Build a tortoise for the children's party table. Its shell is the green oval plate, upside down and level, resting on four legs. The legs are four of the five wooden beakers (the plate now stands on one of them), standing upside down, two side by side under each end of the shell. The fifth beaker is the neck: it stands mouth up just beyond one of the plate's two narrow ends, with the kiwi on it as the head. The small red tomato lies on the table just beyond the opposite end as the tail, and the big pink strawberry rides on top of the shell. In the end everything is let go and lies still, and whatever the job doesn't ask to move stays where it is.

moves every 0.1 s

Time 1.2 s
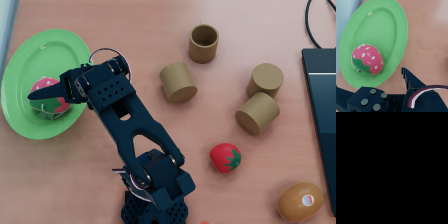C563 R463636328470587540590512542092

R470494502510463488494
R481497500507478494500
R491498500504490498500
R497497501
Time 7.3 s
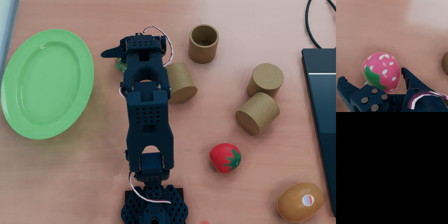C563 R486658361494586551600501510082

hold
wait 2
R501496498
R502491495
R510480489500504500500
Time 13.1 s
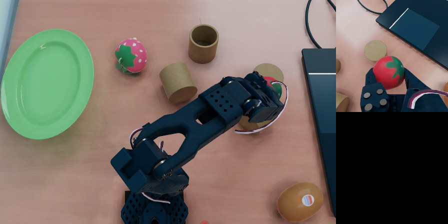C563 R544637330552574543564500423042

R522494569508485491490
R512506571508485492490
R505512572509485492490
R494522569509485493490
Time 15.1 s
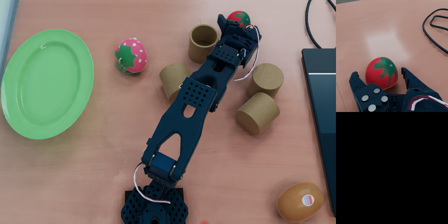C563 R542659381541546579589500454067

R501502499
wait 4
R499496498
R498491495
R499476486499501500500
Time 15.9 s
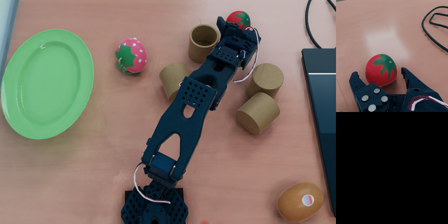C563 R541657379541548577588500453067

R499467477498502500500
R507461464496505500500
R513460454492508500500
R512466443490510501506
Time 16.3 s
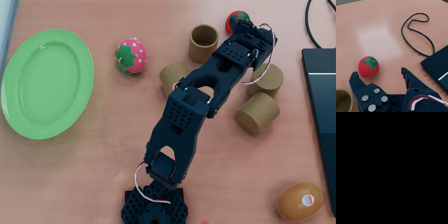C563 R545641362548553569583496445068

R507474436489511502506
R500494433489511503507
R494509433490512502500
R487526439489511504505
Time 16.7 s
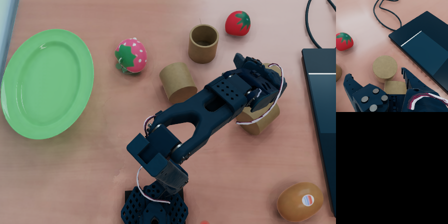C563 R544640334556565551573490432075

R485531447492510503500
R487527463493507503500
R491516478496504501500
R496507491
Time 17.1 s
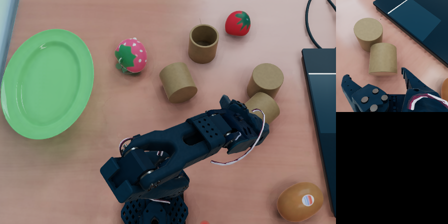C563 R539650321557572540567487427077

R499501498
hold
hold
R503503502
R507506504501500499500
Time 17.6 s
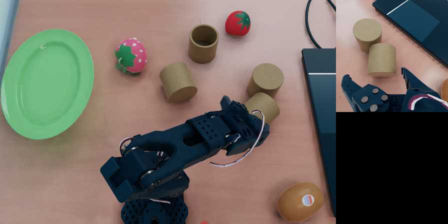C563 R540650321559570540567486427077

R509516508
R509522512500498500500
R505518509499498501495
R501510506500498501495
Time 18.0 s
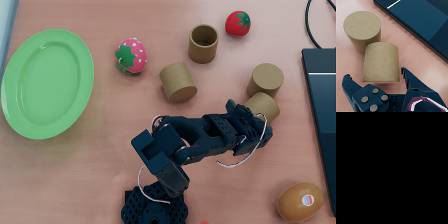C563 R543658323558571540567486427075

R501503504500499500461
R500501503500499500464
R500500502500499500475
R500500501500500500478
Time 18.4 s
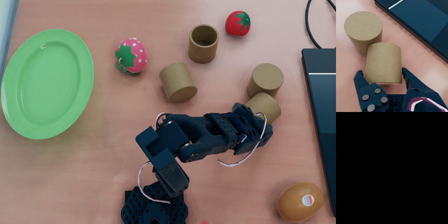C563 R544658324558571541568486428060

R500500501500500500478
R500500501500500500478
R500491501
R500481501
R500474501
R500472501
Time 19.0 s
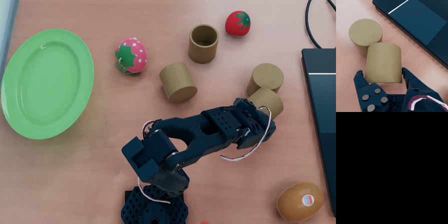C563 R543652324556572540568487428060

R500483501
R501492502
R500497501
R500497500
R500497501
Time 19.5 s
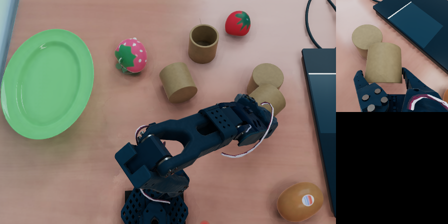C563 R543650324557572540568487428060

R500497501
R500498501
hold
hold
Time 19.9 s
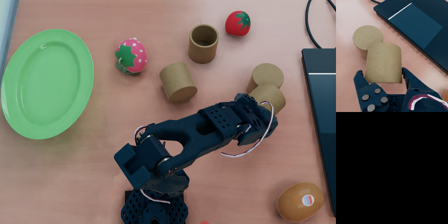C563 R543649324557571541568486428060

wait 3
R502492502501502501490
R504485503503504503490
R505470507508508505490
R504460510512512508490
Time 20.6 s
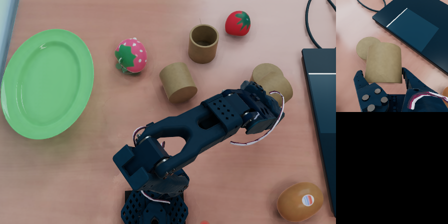C563 R545640326556572541562497422060

R506464516519518512490
R506476519523523518490
R507490522524526523490
R508496525526528524490
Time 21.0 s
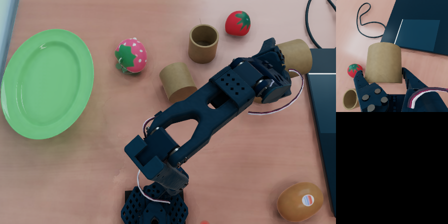C563 R548630335554570547525540412060

R507500526526528525490
R507501526525528525490
R506504526524528526490
R504506525524528527490
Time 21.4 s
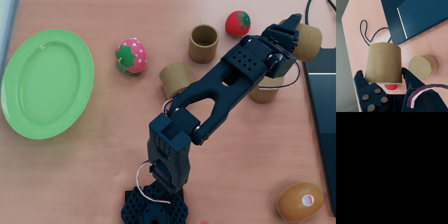C563 R551630346550569552467571437060

R502508525524529528490
R501510525523528528490
R500513524522528528490
R498515524523528528490
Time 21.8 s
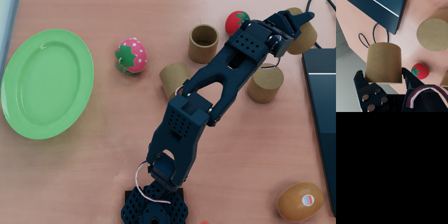C563 R551633356544569557421560489060

R496517523522528529490
R494519522521527529490
R492521521519526528490
R491524519518525528490
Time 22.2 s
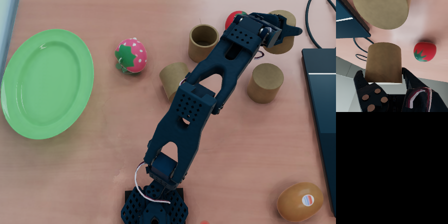C563 R548641365539569561410517539060

R493529513512518520490
R495534507505511513490
R497532502501505507490
R498527500
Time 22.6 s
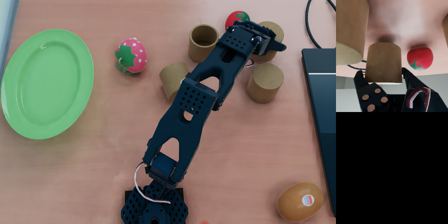C563 R546653368537570562415499552060

R499518499
R499511499
R498506500500500501515
R496504502500499500515
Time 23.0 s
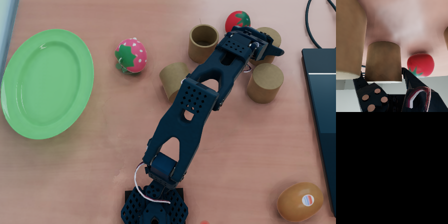C563 R546655368537569562415499552066

R496504501500499501512
R498505500
R499505499
R499504499
R500504499
R499504499
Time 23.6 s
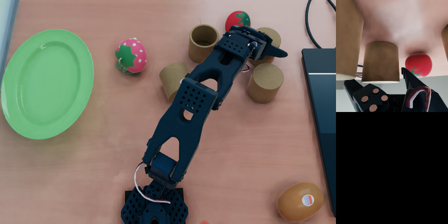C563 R546655369536569562414499552074

R499503499
R500502499
R499502500
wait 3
R499495497
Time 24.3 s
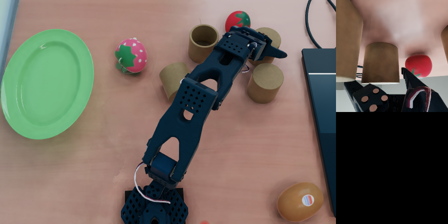C563 R545656368536570562414498552074

R498490494
R495478489
R492472484
R495478481505501496500
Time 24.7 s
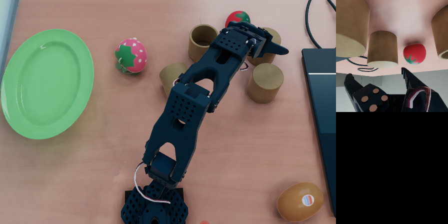C563 R543647364537567564414498552074

R497488480510502493500
R495500477513502491500
R494506474515502488500
R491512470513502490500
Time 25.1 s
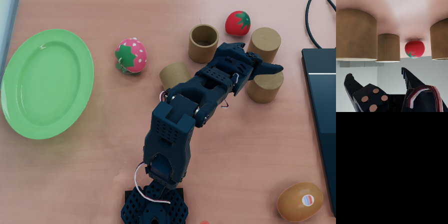C563 R539647355547546575416499553074

R489511470511502491500
R491508477507501495505
R494505485503501497505
R498500493502501497500
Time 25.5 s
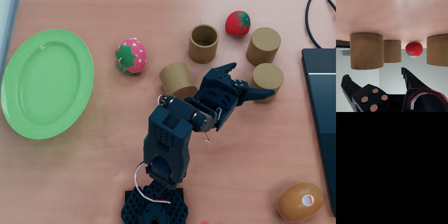C563 R536649347551535579416499554077

R501500497
R502500499
R502500499
hold
hold
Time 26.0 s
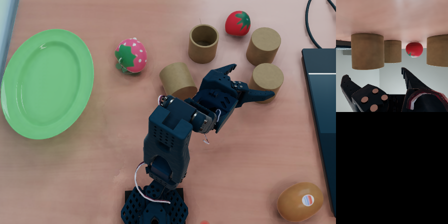C563 R536649347551535579416499555078

hold
hold
R506501498500502500500
R511502498501504500500
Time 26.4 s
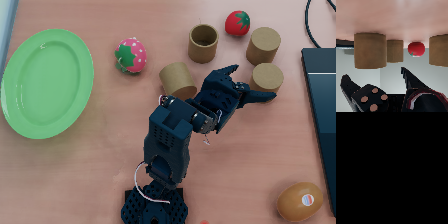C563 R537649346553534578418500557078

R515508500500505500500
R519513502500506501500
R517515504500504500500
R513515506500503500500
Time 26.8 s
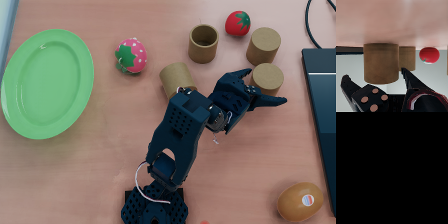C563 R544654347558534574421500562078

R507511504500501501495
R504506502500501500495
R502503501500501500461
R501501500500500500463
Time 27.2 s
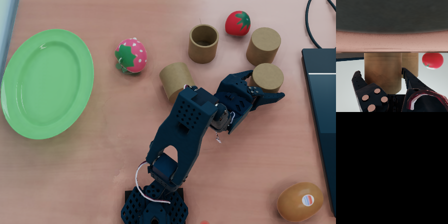C563 R546657348559534573422500563061

R501500500501500500475
R500500500500500500479
R500500500500500501479
R500500501500500500479
R500492500
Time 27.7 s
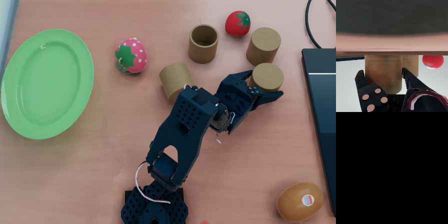C563 R546656348559534573422500563059

R500483500499500501490
R499476500
R498476499
R499486499
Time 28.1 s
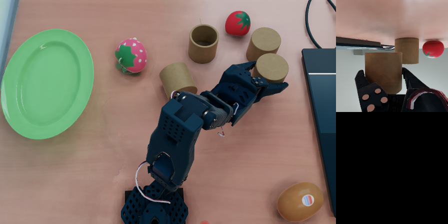C563 R546648348559535573422500563059

R499494500
hold
hold
hold
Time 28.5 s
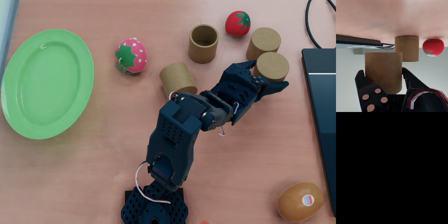C563 R546648348559535573422500563059

R504499490501504501490
R509499480502508501490
R513505464501514501490
R515509453501518501490
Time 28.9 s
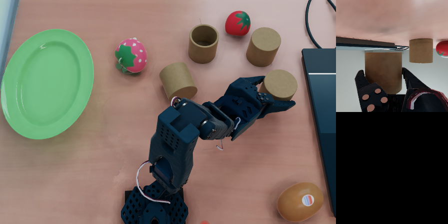C563 R550650336568536564432499573059

R509518465500513501490
R503523481500507501490
R500520492499503502490
R501509498501501500490
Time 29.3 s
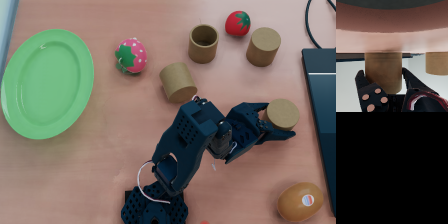C563 R551657328574536557439499579059

R499503504501499500516
R497501506501497500516
R497500504501498500514
R498501502
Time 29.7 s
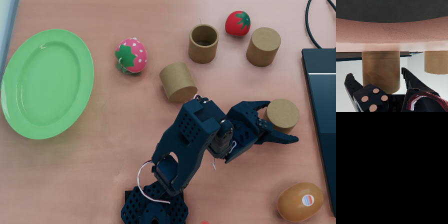C563 R551656329573535558438499579073

R499502501
R499501501
R499501501
R498502501
R499501501
hold
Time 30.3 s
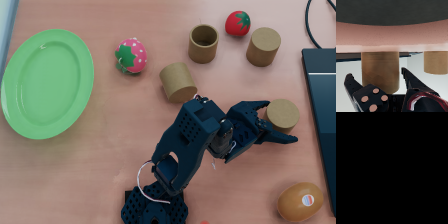C563 R551656330573535559438498579074

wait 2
R497496498499500501500
R494492495
R486484496496497501500
R480480498494493501500
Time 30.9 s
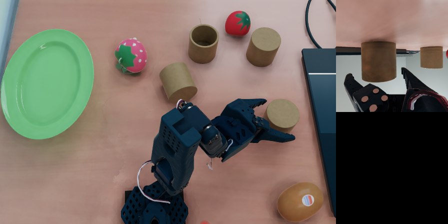C563 R547652329571538560436499577074

R474477510491485498500
R469480521486479498500
R459482524483472497500
R451484522480467496500
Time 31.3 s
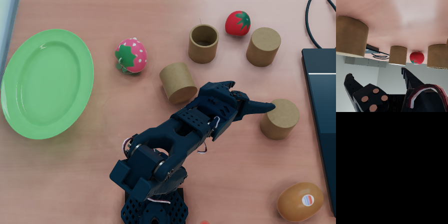C563 R531645337547555569413514548074

R441490515478460494500
R434494508477455492500
R442507498480459492505
R452516491484464492505
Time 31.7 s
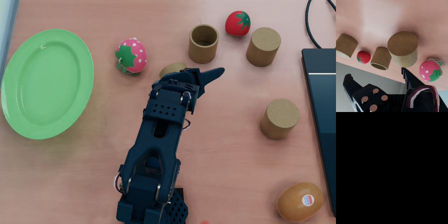C563 R506646339511574567406529483076

R471520491489477495500
R487517494495489497500
R495510497498495498500
R499503499
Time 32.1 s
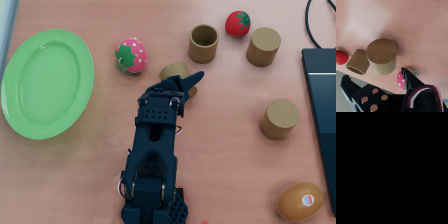C563 R500651337504578562411531467078

hold
R500502499
R500502499
hold
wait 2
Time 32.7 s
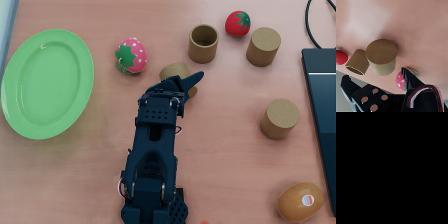C563 R500651337503578562411531466078

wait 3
R502504504
R504507508501502500500
R506515511500503501500
R507521514500504501500
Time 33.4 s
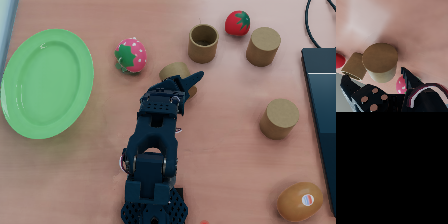C563 R501657340504579562411531466078

R506516509500503501495
R505508506500503500495
R503502504501502500461
R502499502501502500463
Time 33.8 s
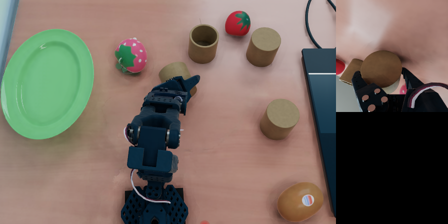C563 R502660343506578562410531469062

R501499501500501500474
R502499501500501500477
R501500500500501501477
R501500500500501501477
R500490500
R500481501
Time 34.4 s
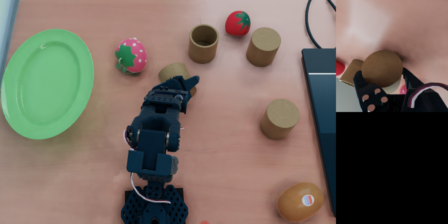C563 R502659342506580559410530468061

R500474502
R500472502503500500490
R500483501
R501492503503500500490
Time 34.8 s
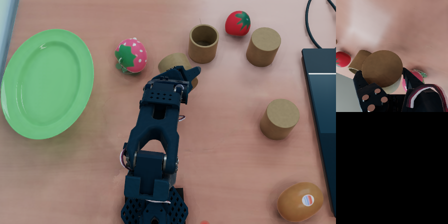C563 R502652342506580560410530468061

R501496502
R500496502
R500496502
R501496502
R501497501
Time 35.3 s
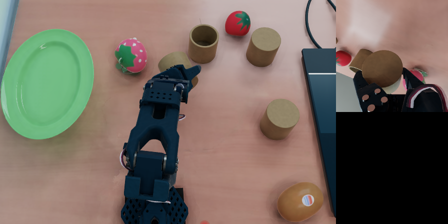C563 R503651342506579561410531468061

hold
hold
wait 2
R504500500501497496490
R509500499501494491490
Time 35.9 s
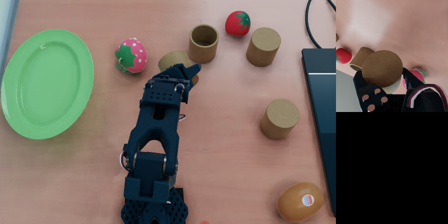C563 R503650342507579561413535465061

R518499497500487481490
R524497496501482472490
R527497493499481468490
R527498491496480465490
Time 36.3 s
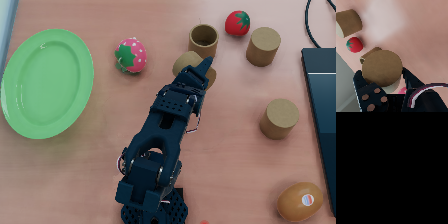C563 R513649340521574564448564443061

R527498489494481465490
R526499487491482465490
R525499486488482464490
R525499484486483464490
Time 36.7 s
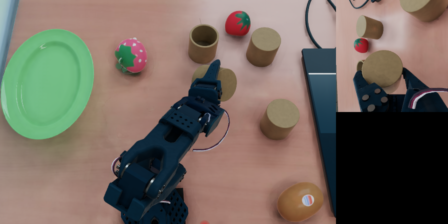C563 R524649335539568562505566425061

R523499482484484464490
R522500480481485465490
R521501479479487467490
R520502479478488468490
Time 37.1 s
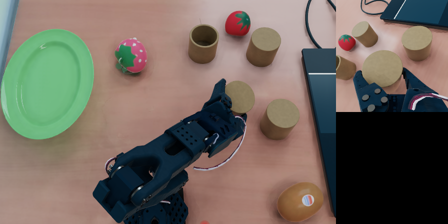C563 R533649326558560555551526418061

R514510484482491477490
R510517488486495485490
R503522491491498494490
R499520495497500500490
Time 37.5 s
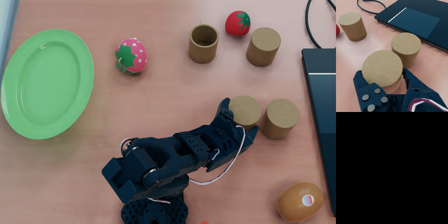C563 R537654322566555551560503420061

R498513498
R498508498
R501503497499501500514
R502503495499502501514
